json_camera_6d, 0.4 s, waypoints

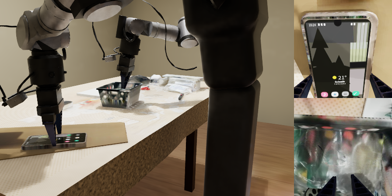R -111 -49 1209, -25 93 27, 24 -21 95, 23. L -258 111 737, 0 98 22, -16 -22 96, 84. Camera 294, 0 -97 -22
{"right": {"position": [-0.111, -0.049, 1.209], "rotation": [-0.937, -0.304, 0.173, 0.244, -0.214, 0.946], "gripper": 0.023}, "left": {"position": [-0.258, 0.111, 0.737], "rotation": [-0.988, 0.036, -0.153, -0.157, -0.218, 0.963], "gripper": 0.084}}

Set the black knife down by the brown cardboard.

{"right": {"position": [-0.106, -0.074, 1.204], "rotation": [-0.935, -0.306, 0.178, 0.251, -0.218, 0.943], "gripper": 0.041}, "left": {"position": [-0.257, 0.084, 0.733], "rotation": [-0.988, 0.034, -0.149, -0.153, -0.219, 0.964], "gripper": 0.102}}
